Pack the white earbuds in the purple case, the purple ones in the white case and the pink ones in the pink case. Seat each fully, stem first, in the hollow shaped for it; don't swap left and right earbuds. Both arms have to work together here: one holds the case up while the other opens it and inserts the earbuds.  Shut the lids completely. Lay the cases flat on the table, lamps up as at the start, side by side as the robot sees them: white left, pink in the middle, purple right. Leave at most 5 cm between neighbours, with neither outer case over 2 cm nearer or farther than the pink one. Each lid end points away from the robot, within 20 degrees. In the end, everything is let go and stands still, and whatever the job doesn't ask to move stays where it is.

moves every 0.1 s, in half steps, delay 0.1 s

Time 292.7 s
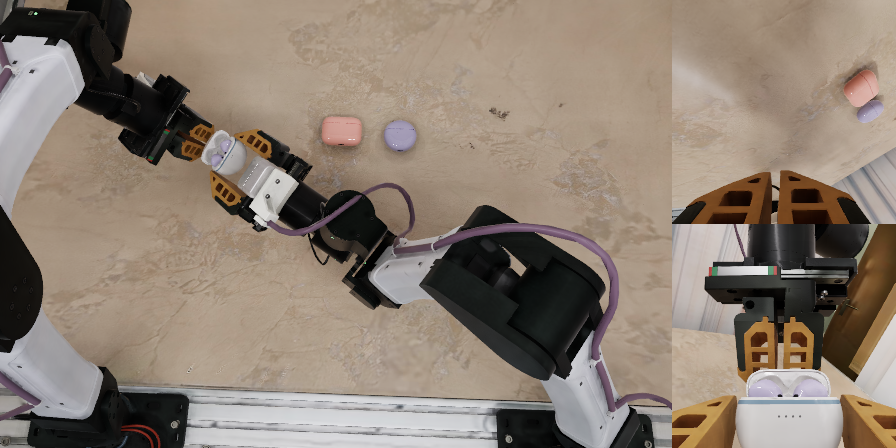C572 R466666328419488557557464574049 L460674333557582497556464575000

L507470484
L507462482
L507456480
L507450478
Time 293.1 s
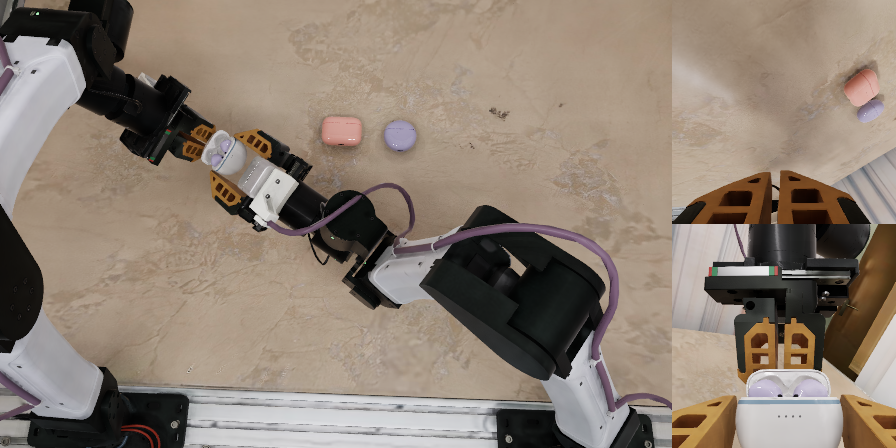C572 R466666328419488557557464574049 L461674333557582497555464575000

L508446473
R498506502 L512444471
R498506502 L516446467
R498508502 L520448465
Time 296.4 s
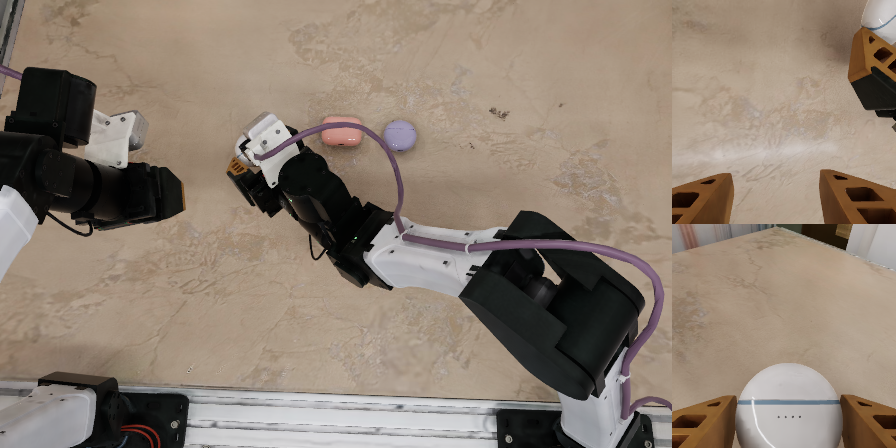C572 R473683338443538573577497563049 L447671310530593519595468505039

R542508534453564493500 L470514562529504520500
R544512533455564491500 L471514558525500517500
R548528533459568486500 L471512554523500515500
R554552531461568480500 L471512554521498515500
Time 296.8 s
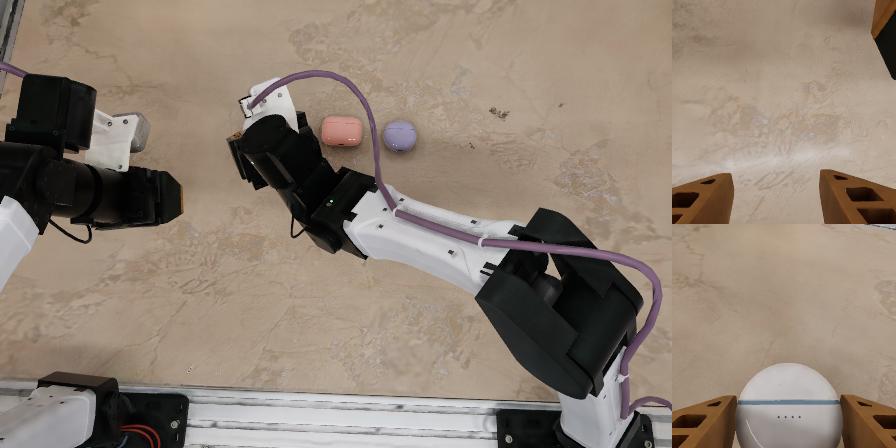C572 R475679345463554576592507540049 L446672311528593523596471499039

R554568531467566476500 L475510550521498513500
R550568533473564476500 L481504547519496511500
R534560534483556481500 L486502541516496507500
R524554537491546488500 L494498536512498503500
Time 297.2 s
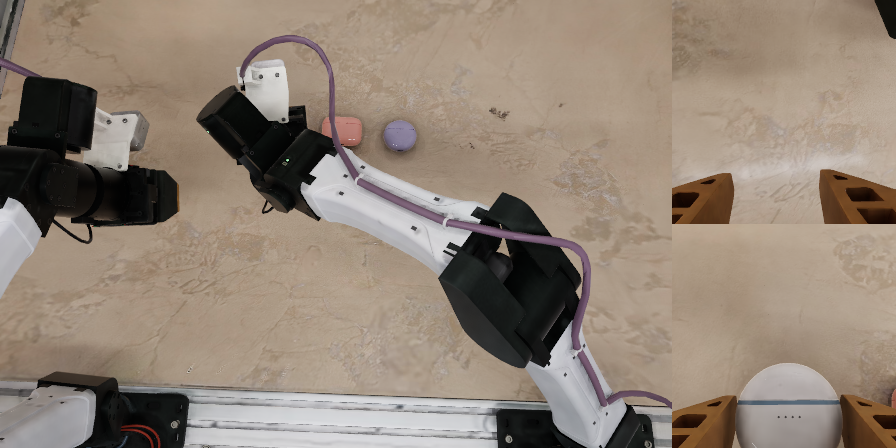C572 R477685350485567573599505515049 L444673313524594526597476497039

R527562520495534488500 L498498526508498500500
R531570508497522488500 L501498516
R530564502499516490500 L502496508
R524554503502512492500 L504496504
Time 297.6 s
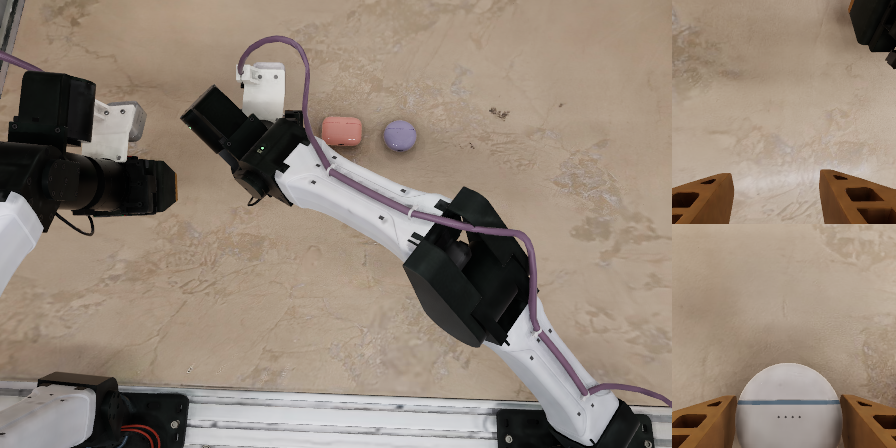C572 R477693354498571571600502500049 L443674317521593530598478497039

R522548503502510492500 L504496500
R520548505502510494500 L504498498
R518540505504508494500 L502498498
R516532507504508496500 L502498498
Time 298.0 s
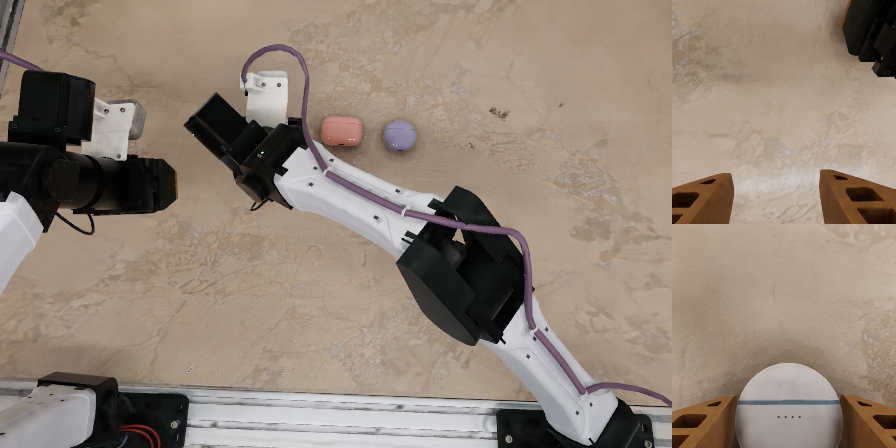C572 R478697353501572570600500498049 L443673318522592531598478497039

R514526507506508496500 L504498498
R513522509506508496500 L504498498
R514522507506508496500
R514522507504508496500
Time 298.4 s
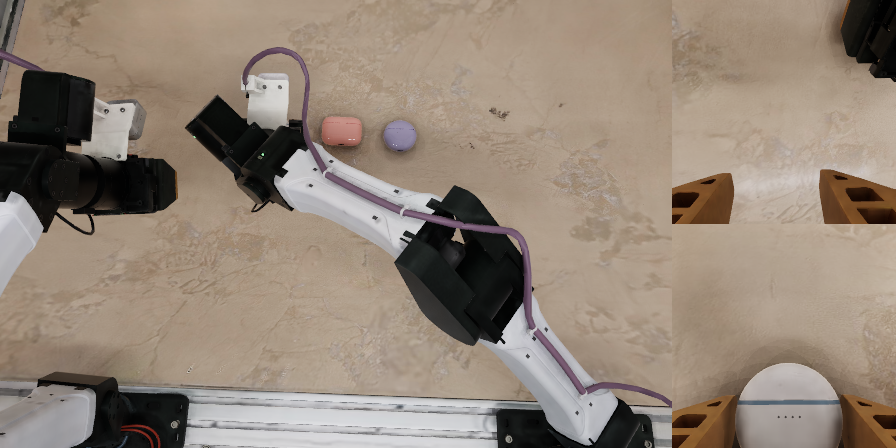C572 R479698353501572569600500498049 L443673318522592531598478497039

R512520505504506496500
R510512505
R506504504
R504502502
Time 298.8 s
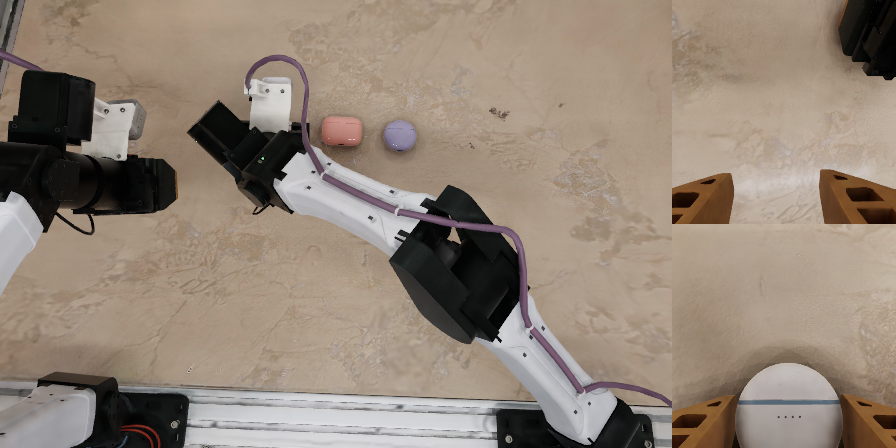C572 R480701354504570571600499495049 L443673318522592531598478497039

R504502500
R504504500
R502502500
hold
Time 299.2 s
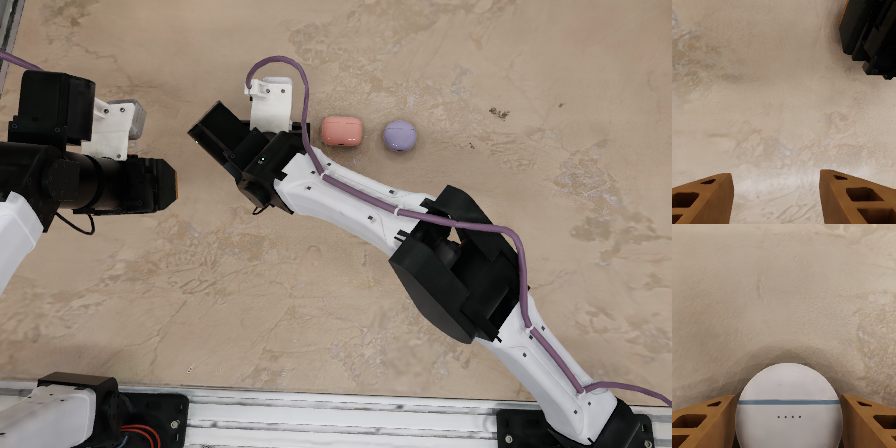C572 R480701354505570571600499495049 L443673318522592531598478497039

hold
hold
hold
R502504498
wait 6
R502502498498500500520
R502502498498500500520
R500502498498500500513
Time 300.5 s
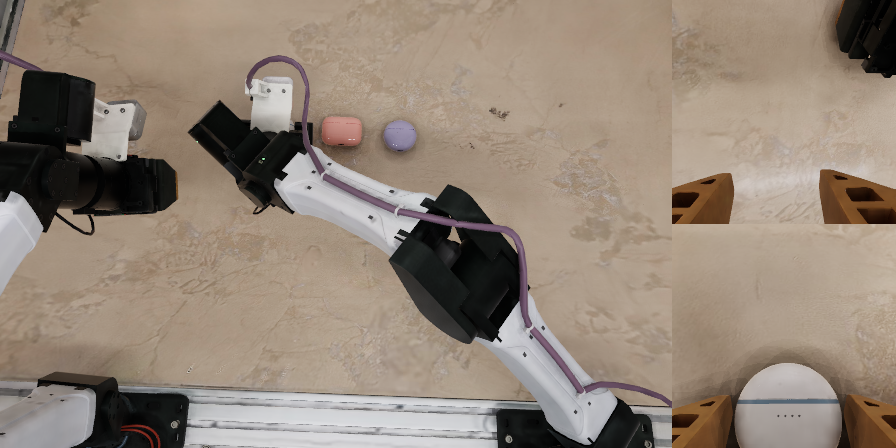C572 R481701354505570571600498495061 L443673318522593531597478497039

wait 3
R498500496
R500502496
R496502496
R496502496
R496496494498498498500
R496488492
R495476488498498498500
R497464484
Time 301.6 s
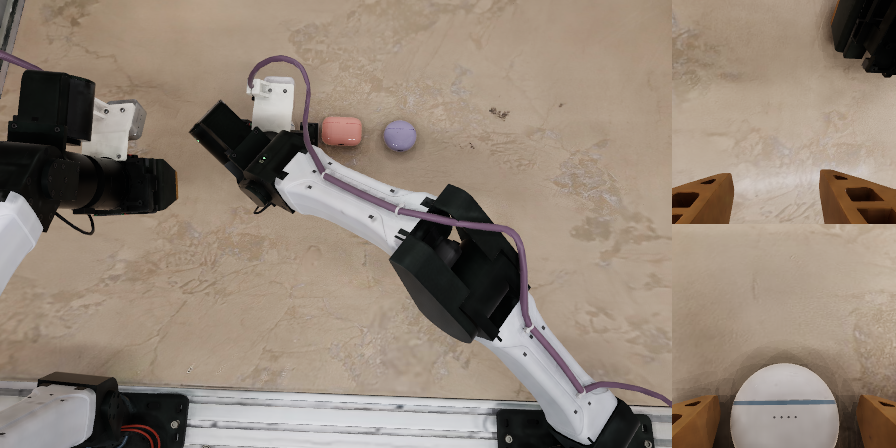C572 R481701354505570571600499494068 L443673318522592531597478497039

R497446480
R497428478
R497414478
R493398478
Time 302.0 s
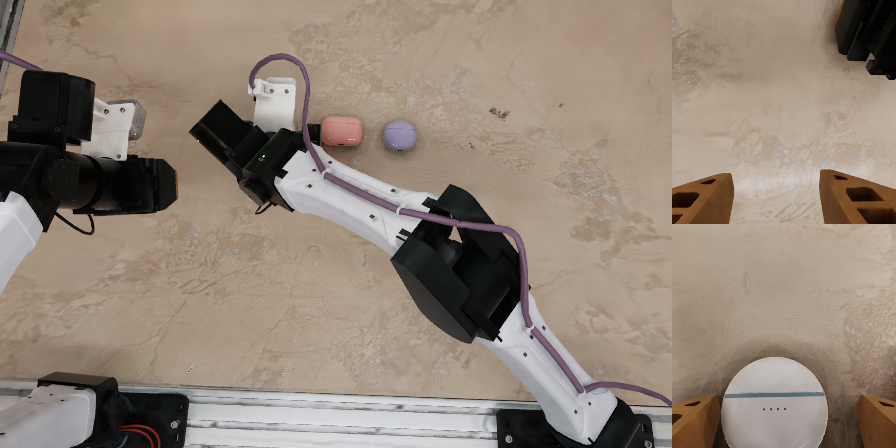C572 R482701353508572569600496493068 L443673318522592531597478497039

R477382483507496510500
R461366488513494517500
R481370485511490519500
R509380477509488520500
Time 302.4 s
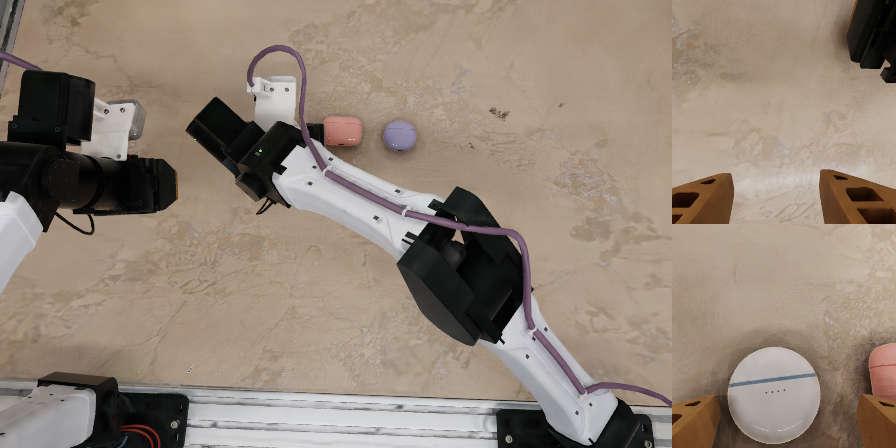C572 R484697350510574567599492494068 L443673318522592531597478497039

R550398463503484516500
R570412462503482514500
R592420463501478514500
R606422466499476514500
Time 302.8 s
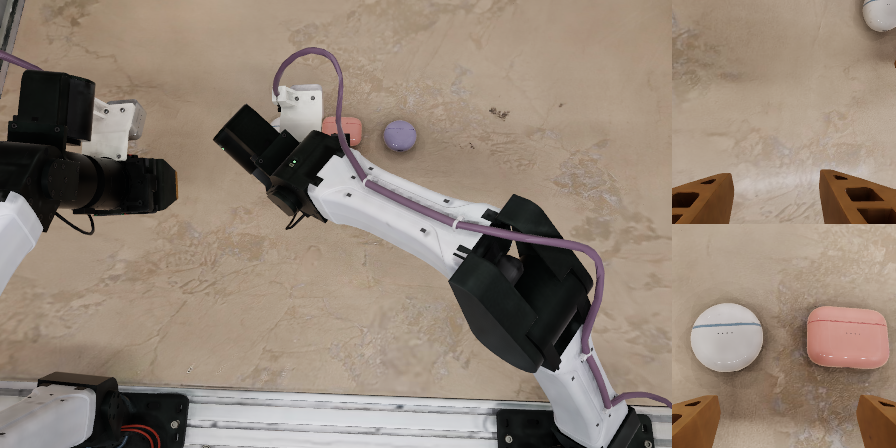C572 R495691341507578562600492500068 L443673318522592531597478497039

R616422463499474514500
R616422459499472514500
R615428453497468514500
R617436449497466512500
